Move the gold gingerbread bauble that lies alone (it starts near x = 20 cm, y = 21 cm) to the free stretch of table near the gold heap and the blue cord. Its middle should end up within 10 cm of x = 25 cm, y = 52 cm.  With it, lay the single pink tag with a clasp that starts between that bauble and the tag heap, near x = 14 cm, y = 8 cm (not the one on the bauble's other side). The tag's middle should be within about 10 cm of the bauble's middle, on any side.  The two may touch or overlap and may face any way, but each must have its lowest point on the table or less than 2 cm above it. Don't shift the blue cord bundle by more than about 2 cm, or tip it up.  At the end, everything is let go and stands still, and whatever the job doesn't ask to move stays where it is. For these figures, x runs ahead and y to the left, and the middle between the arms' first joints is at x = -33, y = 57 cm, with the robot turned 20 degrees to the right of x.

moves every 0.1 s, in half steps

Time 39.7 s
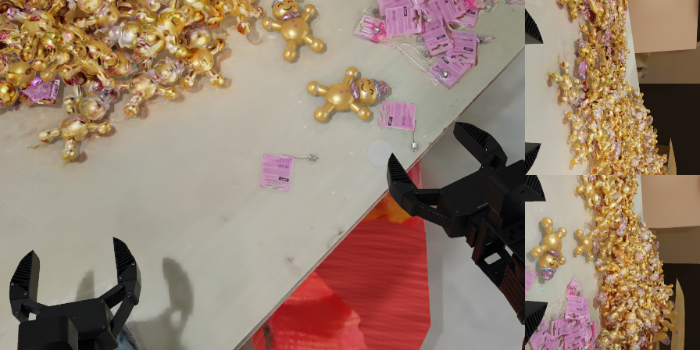C570 R550698340457527586589501545095e607692210 L441696305483524596598501517095e475693165

R496504511495488493500
R490506524493474484500
R495498536495472481493e570488599
R493504535493472480493e568480602
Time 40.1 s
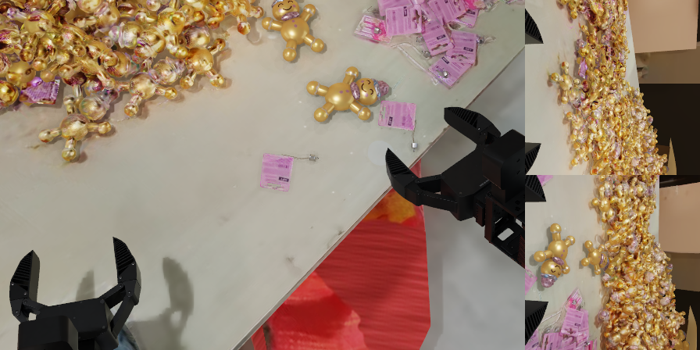C570 R548700344446537575580495560092e616690224 L441696305483524596598501517095e475693165

R493506535493472480490
R488506532492470482493
R489506531492470482493
R491506532492472482495
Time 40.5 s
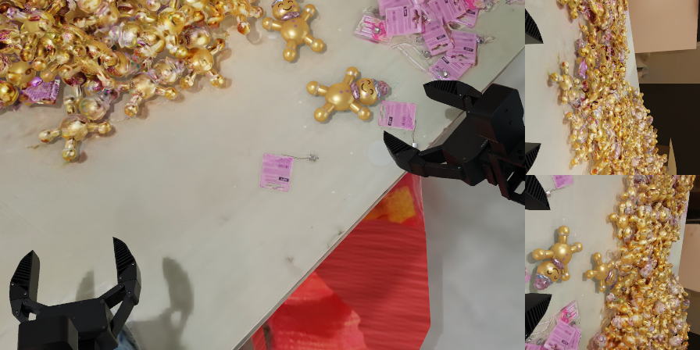C570 R546702350437549559563489577082e625684243 L441696305483524596598501517095e475693165

R489510531492472482493
R488510532492472482495
R489510531492470479493
R491510532492470479495
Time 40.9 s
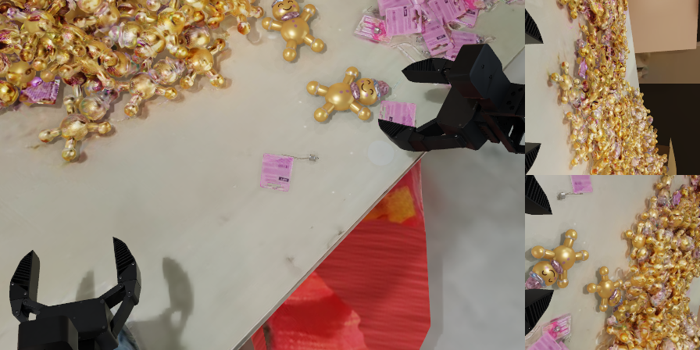C570 R543705356433562541543488589075e628674261 L441696305483524596598501517095e475693165

R491512532492472482493
R489514531492472482495
R488516528493472480494
R487514530493472480500
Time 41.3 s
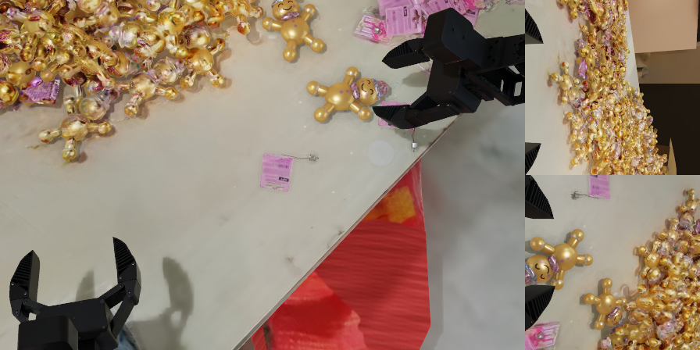C570 R541708361436573522521489597068e624665275 L441696305483524596598501517095e475693165

R488518528491472481500
R487516527491472481500
R493510517495484488500
R494508515496486491500
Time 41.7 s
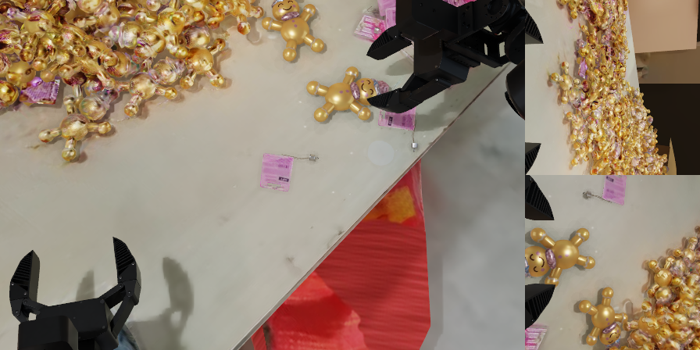C570 R539711365442581508503493600067e615659285 L441696305483524596598501517095e475693165

R493514512494482490500
R489510515494484490500
R497506510497492494500
R495506509499492495500
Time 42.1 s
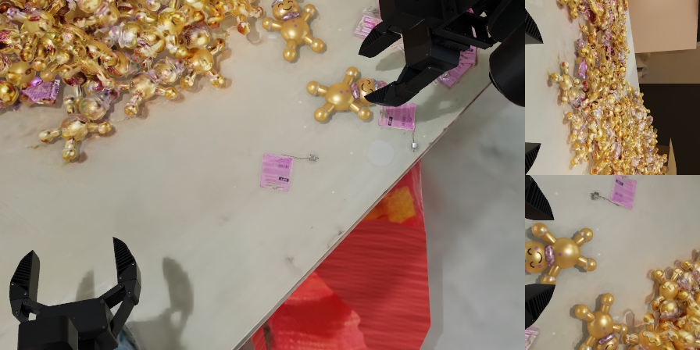C570 R537713367446584500493496600067e608655290 L441696305483524596598501517095e475693165

R496510507496488491500
R492510507496486491500
R492508509498488492500
R495508509497490494500
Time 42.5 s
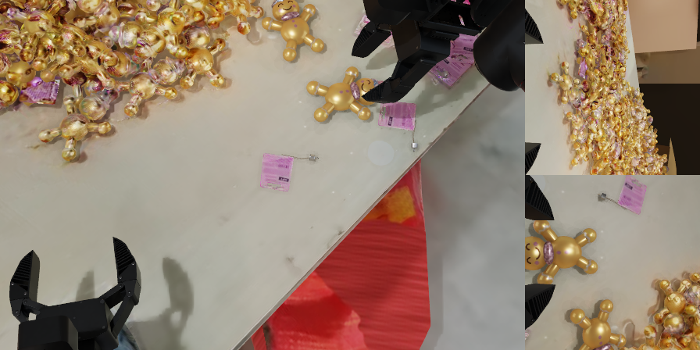C570 R536715368452587493483499599067e601653293 L441696305483524596598501517095e475693165

R497502505498496496500
hold
hold
hold
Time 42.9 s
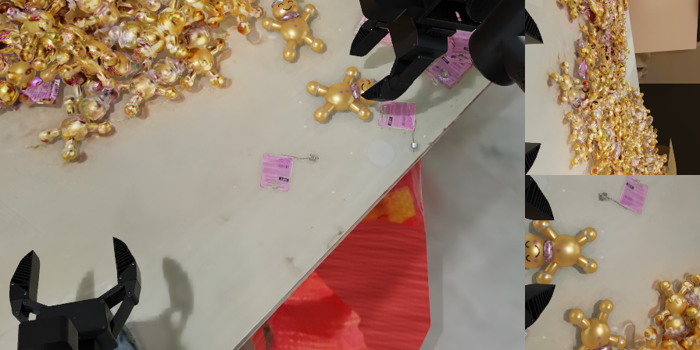C570 R536715369453588492483500598067e598652294 L441696305483524596598501517095e475693165

hold
R488520497
R476540493
R471550490
R476550490
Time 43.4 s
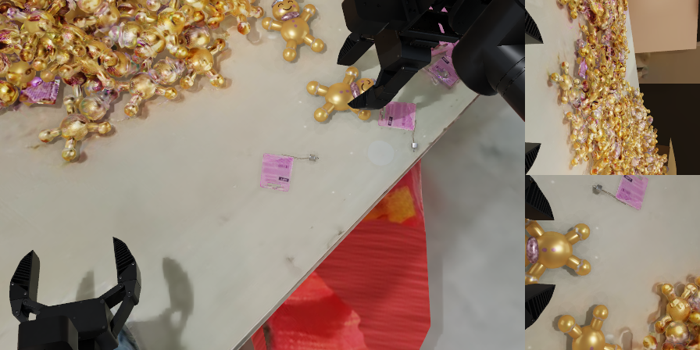C570 R531722368453588492482499598067e593653294 L441696305483524596598501517095e475693165

R481540493
R485534494
R492524498
R495516497
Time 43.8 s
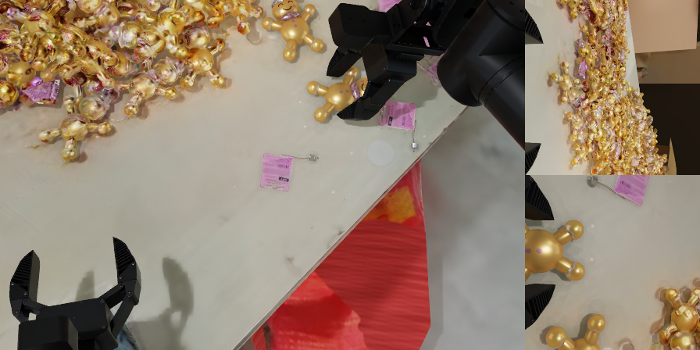C570 R528728367453588491482500598067e589654294 L441696305483524596598501517095e475693165

R498508499500500500460
R498504499500500500460
R500502500500500500463
R500502500500500500477
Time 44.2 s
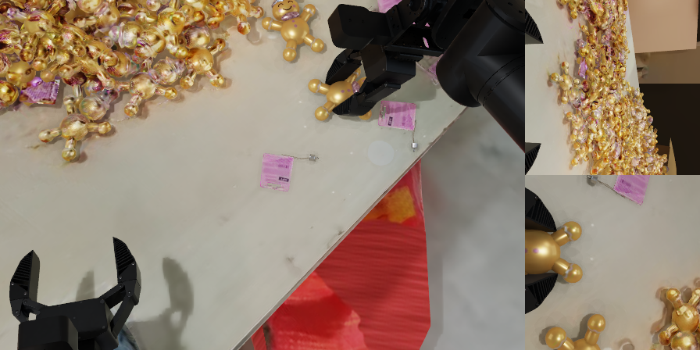C570 R528728367453588492482500598043e589654294 L441696305483524596598501517095e475693165

R498502499500500500478
R498504499500500500478
R498488499
R500472500
R500450500
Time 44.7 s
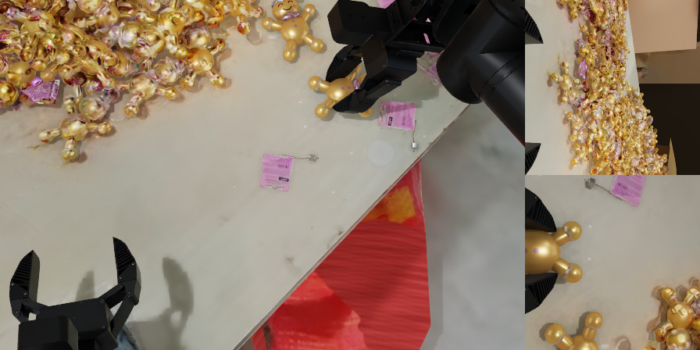C570 R528724367453588491482500598043e590654294 L441696305483524596598501517095e475693165

R500438500
R497446501
R496462502
R497482501
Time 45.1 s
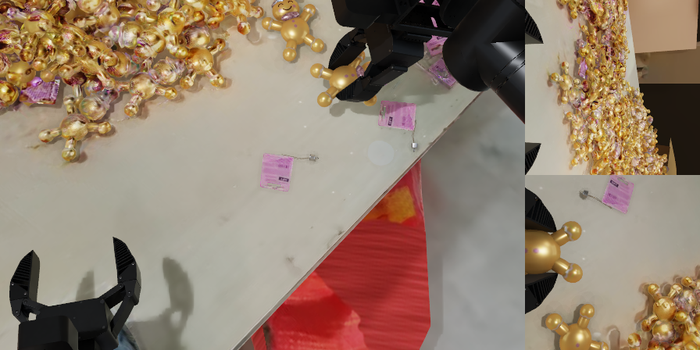C570 R528716367453588492482500598043e594652294 L441696305483524596598501517095e475693165

R499492502
hold
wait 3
R479498488505514507490
R456500477509528512490
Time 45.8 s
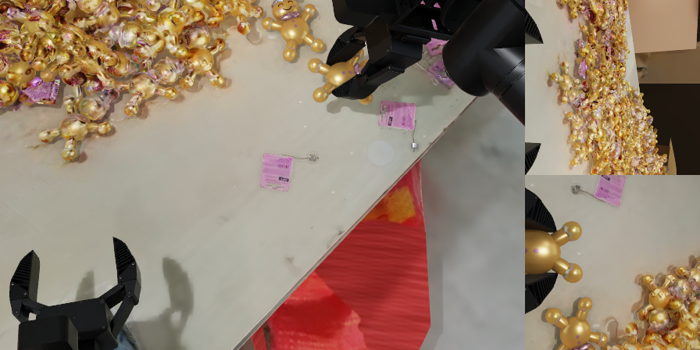C570 R526714367450587498491497600043e597655293 L441696305483524596598501517095e475693165

R443504460508528514490
R438500459508526514490
R443500462507528516490
R438500459506530517490
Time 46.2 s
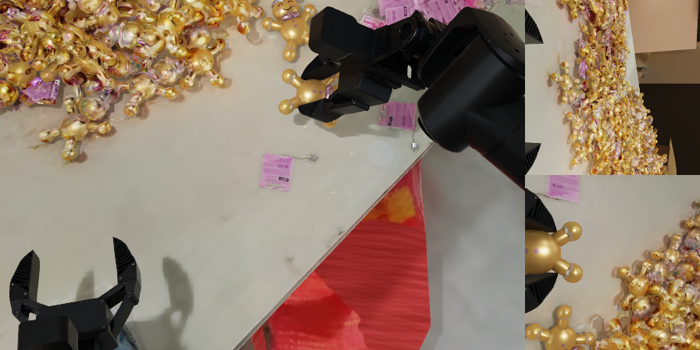C570 R514715360443581516515490598043e599666285 L441696305483524596598501517095e475693165

R438502459503530515490
R436500458501530514490
R439498462500530512490
R440500460498530511490
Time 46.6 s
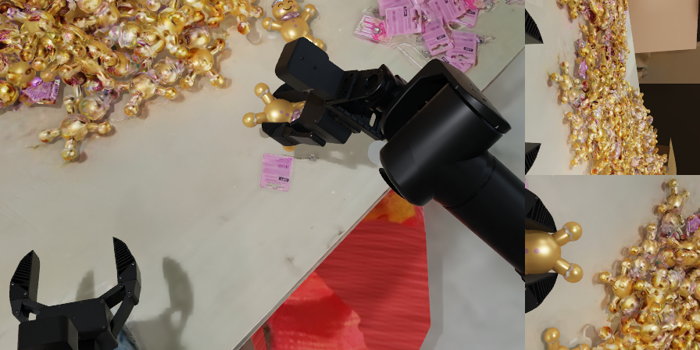C570 R502715353442575531538491592043e590677276 L441696305483524596598501517095e475693165

R439498462496530511490
R440500460494530510490
R442500464493532508490
R442502461490532506490
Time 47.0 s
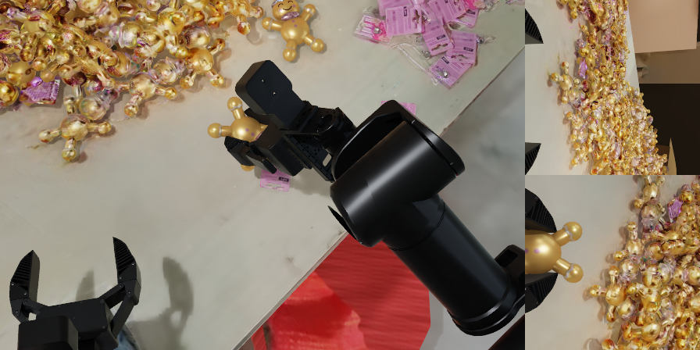C570 R490715346447574542559497581042e574682267 L441696305483524596598501517095e475693165

R442502461489532503490e465484512
R448498470489534498490
R441498466486538496490e478462542
R434498459482544494490e477452551
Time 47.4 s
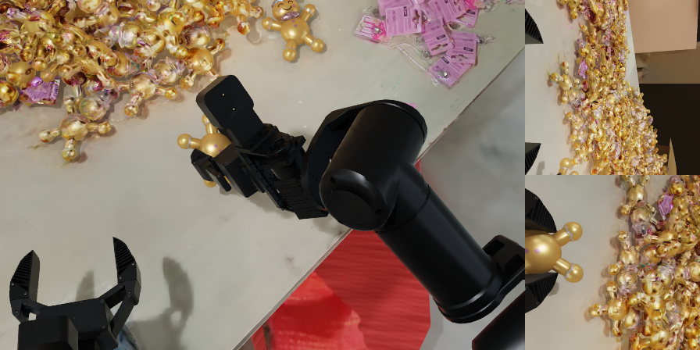C570 R479714341453575547572502569042e570679270 L441696305483524596598501517095e475693165

R434504454480548491490e468442555
R444514453477552484490e461432558
R462536462480544483490e463436548
R477548475487530483490e470448536
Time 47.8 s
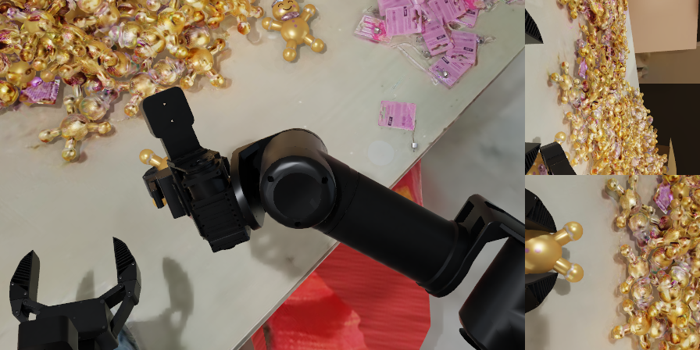C570 R468717333469583547588506547042e564669279 L441696305483524596598501517095e475693165

R488542488498514487490
R493528496500506496490
R496524495
R500522500e502490508
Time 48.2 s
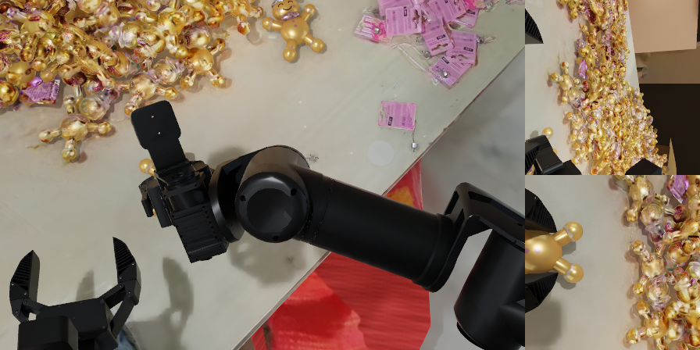C570 R466723332474584547590504542042e562666280 L441696305483524596598501517095e475693165

R498518499e503488511
R503516502
R503516499
R500518500
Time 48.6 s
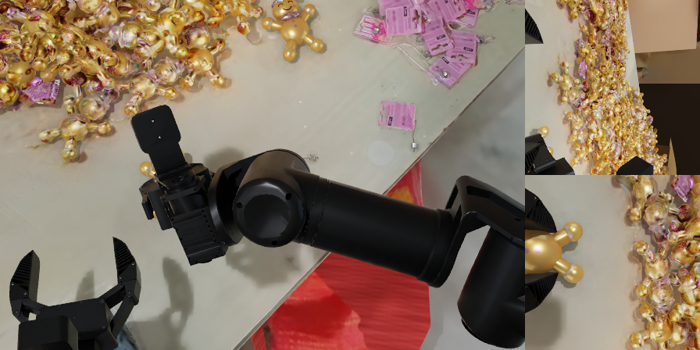C570 R466725332474584548590504543042e562664282 L441696305483524596598501517095e475693165

R501518498
R500510496501498498521e500492507
R499504495500498500521e502490508
R502500501501500498517
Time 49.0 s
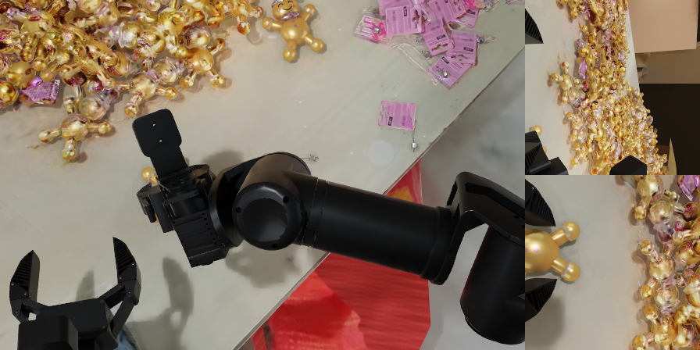C570 R466727332474584548590503543058e562664282 L441696305483524596598501517095e475693165

R500500500500500500507
hold
hold
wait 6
R508476486
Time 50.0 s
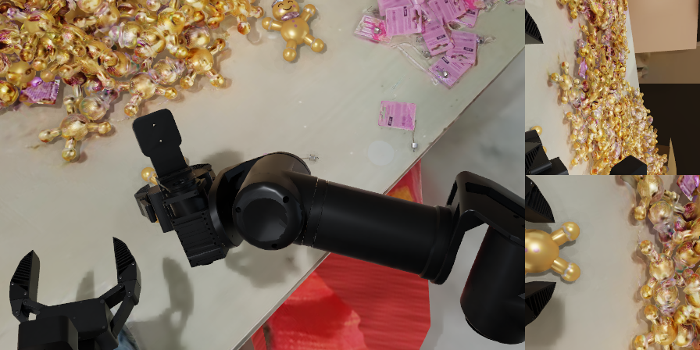C570 R467726332474584548590503543062e563664283 L441696305483524596598501517095e475693165

R514452471
R519444467497506501494
R527446469496512500494
R544462484493514500493e539498516
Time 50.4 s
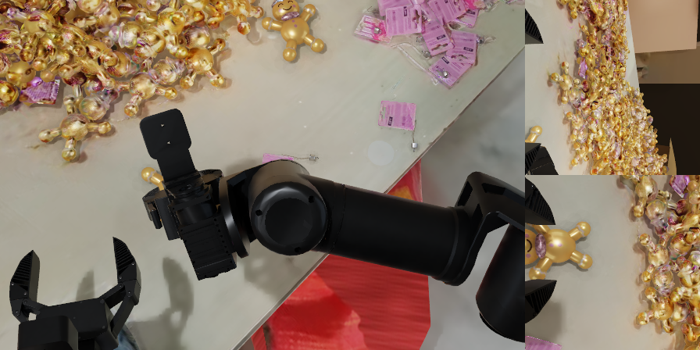C570 R472716326478585547593504537057e568665283 L441696305483524596598501517095e475693165

R556476496493514500495e551494520
R569488513498514496494
R563494511496512500500
R566502513493514500494
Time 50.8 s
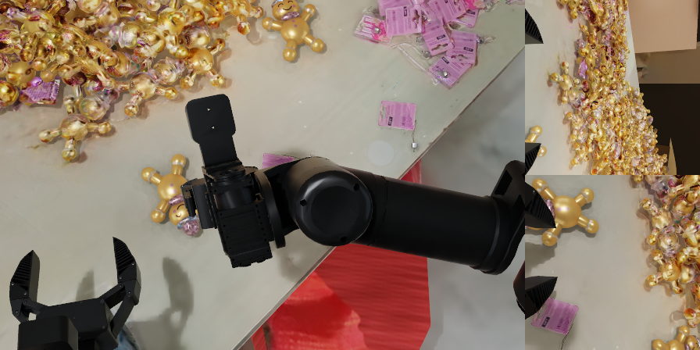C570 R486714328483587546596504527051e579665286 L441696305483524596598501517095e475693165

R568502514494514499500e555492513
R566502513494514499494e554484515
R569498517497514498500
R567500516497514498494
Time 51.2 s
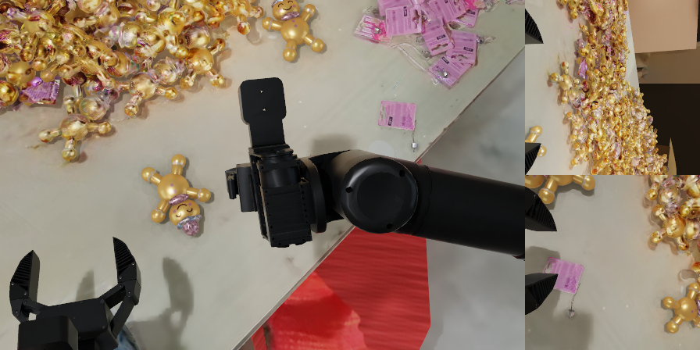C570 R500714331489589544599504517044e590664288 L441696305483524596598501517095e475693165

R566502513494516499500
R566502513494516499494e550484506
R565500515494514499500e552476510
R566500518496514500495
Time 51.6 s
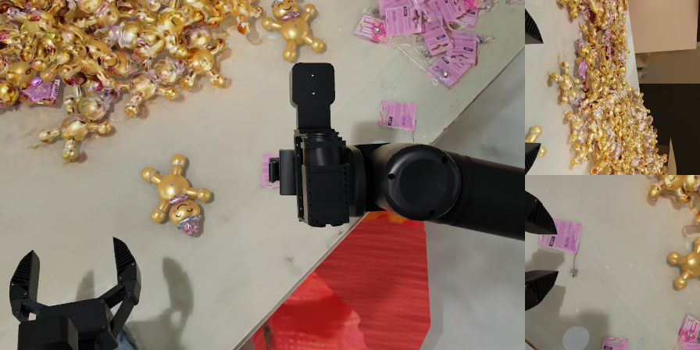C570 R515714334495591541600504505038e600661288 L441696305483524596598501517095e475693165

R567500516496514500500
R568502514494514499495
R568500514494514499500e546472504
R568500514494516499500e548464505
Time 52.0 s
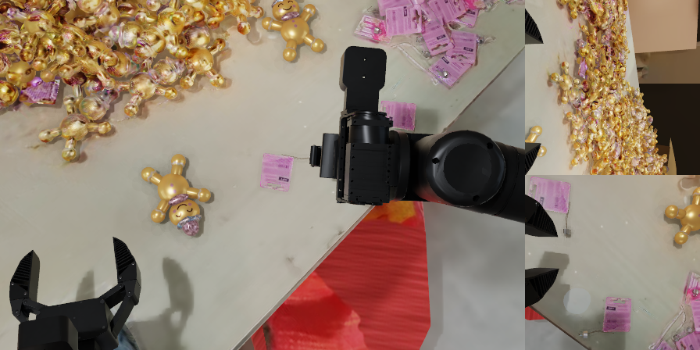C570 R529715337499593537600503494033e610658288 L441696305483524596598501517095e475693165

R568498519495514497500
R564500517494514499500
R566500518496514500500
R562502513496514500500
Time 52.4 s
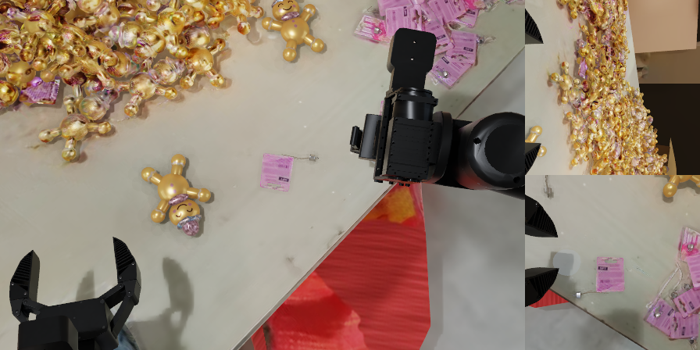C570 R543715341504594533599502483033e618653287 L441696305483524596598501517095e475693165

R551502509496512500500e532468500
R539500509497508498500e525464505
R524496507
R518500506498504499500
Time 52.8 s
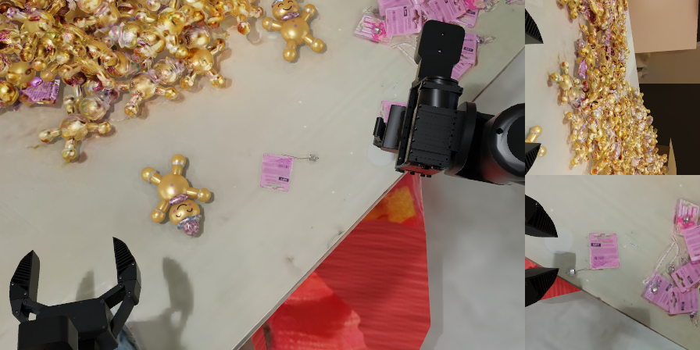C570 R550715342506595531598500478033e623649287 L441696305483524596598501517095e475693165

R520502505497506501500
R522500506e512478503
R519500504498504499500e511474504
R516498505
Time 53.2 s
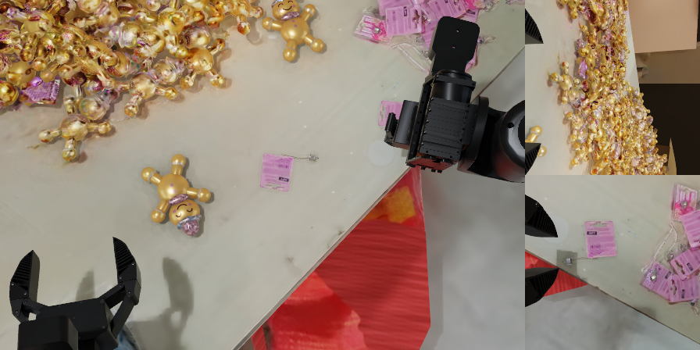C570 R554715343507595529597500475033e625646287 L441696305483524596598501517095e475693165

R513500505500504500500
R516500505
R515500502497504501500
R507500500e504484505
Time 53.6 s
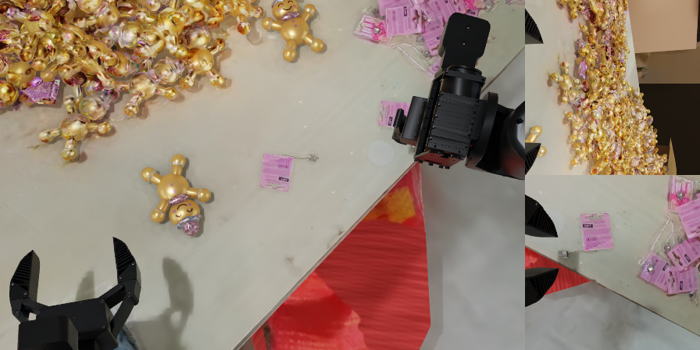C570 R556715344508596528596500473033e626645287 L441696305483524596598501517095e475693165

Re501486505
hold
hold
hold
R503520506
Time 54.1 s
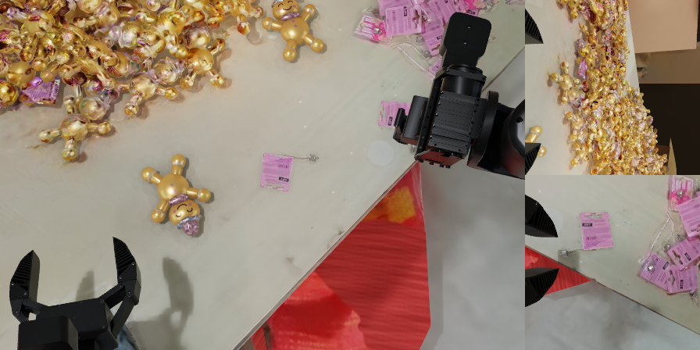C570 R557715344508596528596500473033e626643287 L441696305483524596598501517095e475693165

R506538510500498500500
R508546507
R506542506
R503536506
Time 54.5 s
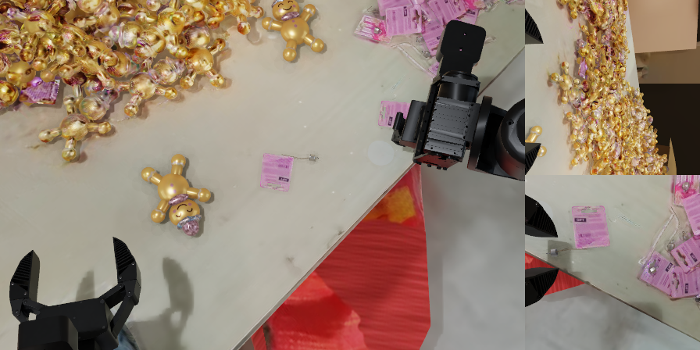C570 R558723346507596529596501473033e625645287 L441696305483524596598501517095e475693165

R503532506
R502526504e493498505
R502522504e494494506
R501512505
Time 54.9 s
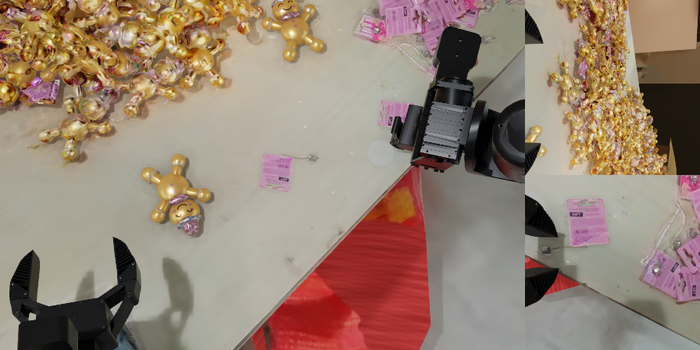C570 R558728347508596528596500473033e624645288 L441696305483524596598501517095e475693165

R501508503
R499504502500500500468
R499502502500498500468
R498502499500498500478
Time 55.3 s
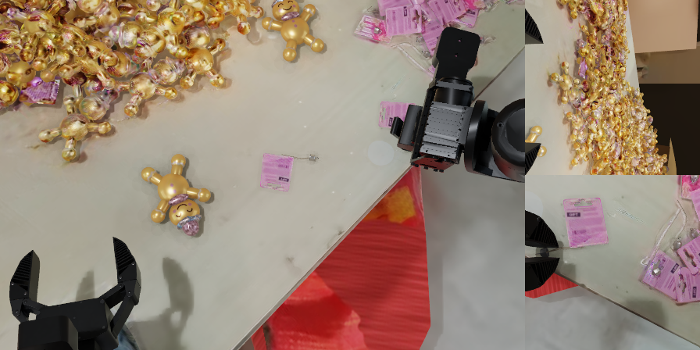C570 R558728348507596528597500474010e624645288 L441696305483524596598501517095e475693165

R500502500500500500491
R500502500500500500491
R500502500500500500491
R500488500
R500474500
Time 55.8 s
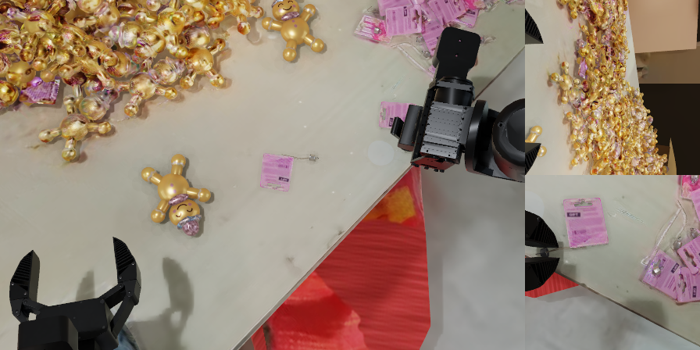C570 R558727347508596528597500474010e624645288 L441696305483524596598501517095e475693165

R499454502
R499442502
R496452502
R496466502
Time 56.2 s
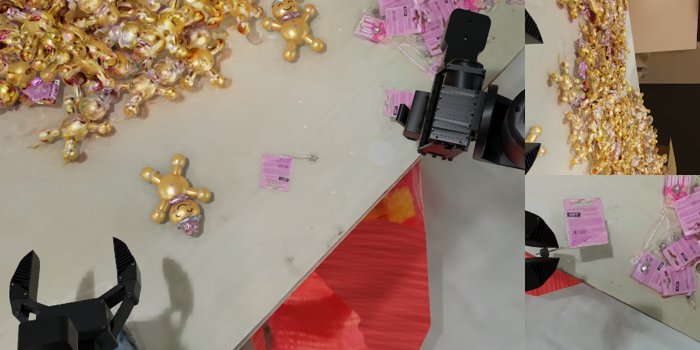C570 R558718348507596528596500474010e626642288 L441696305483524596598501517095e475693165

R498484499
R501492503e500488504
Re498490503
hold
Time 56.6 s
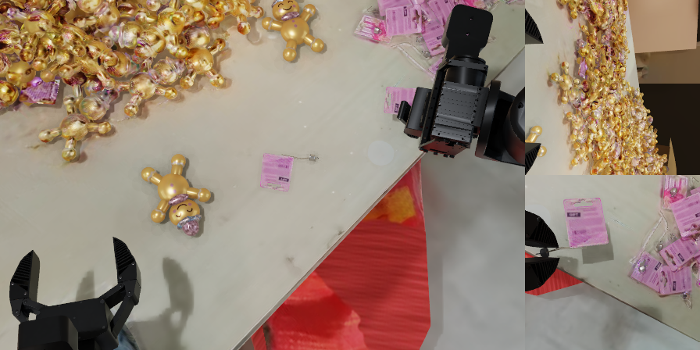C570 R558717348507596528597500474010e626640289 L441696305483524596598501517095e475693165

hold
hold
R472500488
R446500478
R428500469
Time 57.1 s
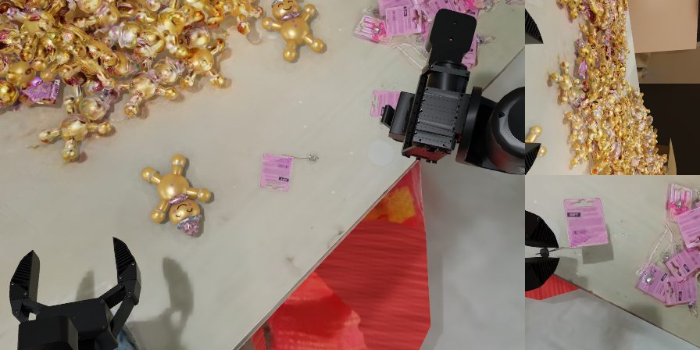C570 R551716345507595529596501473010e622642290 L441696305483524596598501517095e475693165

R433502472
R433504472
R434504471
R434504471e448496521
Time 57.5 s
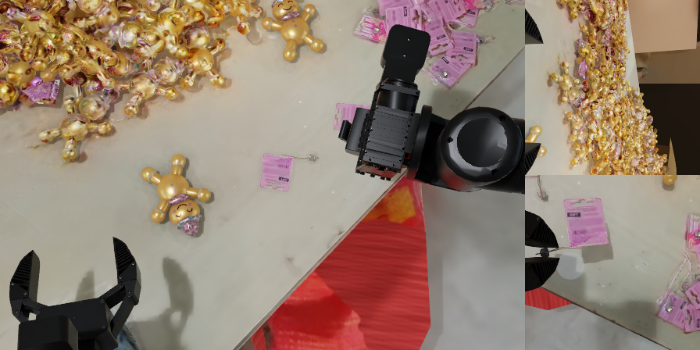C570 R537717340507596528596501473010e612644293 L441696305483524596598501517095e475693165

R433502472e446490522
R435498476
R436500474
R435502476
